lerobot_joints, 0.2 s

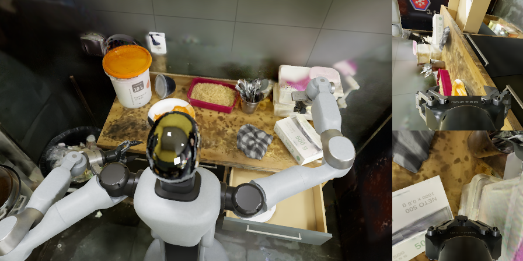R joints -145 -33 105 63 7 7 -66, 644 -476 106, 37 7 -92, 91 16 38, 0. L joints 159 -49 -96 -134 37 -46 -4, 270 252 130, 59 -71 -38, -24 29 -93, 99. Camera -360 -113 1205, 58 10 -81, 16 -99 0
{"right_j1.pos": -144.9, "right_j2.pos": -33.3, "right_j3.pos": 105.0, "right_j4.pos": 62.9, "right_j5.pos": 6.9, "right_j6.pos": 6.7, "right_j7.pos": -65.8, "right_grip.pos": 0, "left_j1.pos": 159.0, "left_j2.pos": -49.1, "left_j3.pos": -96.2, "left_j4.pos": -133.7, "left_j5.pos": 37.5, "left_j6.pos": -46.1, "left_j7.pos": -4.2, "left_grip.pos": 97}

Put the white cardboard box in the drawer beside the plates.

{"right_j1.pos": -146.4, "right_j2.pos": -34.5, "right_j3.pos": 104.8, "right_j4.pos": 60.9, "right_j5.pos": 7.0, "right_j6.pos": 7.5, "right_j7.pos": -64.5, "right_grip.pos": 0, "left_j1.pos": 159.0, "left_j2.pos": -49.1, "left_j3.pos": -96.2, "left_j4.pos": -133.7, "left_j5.pos": 37.5, "left_j6.pos": -46.1, "left_j7.pos": -4.2, "left_grip.pos": 98}
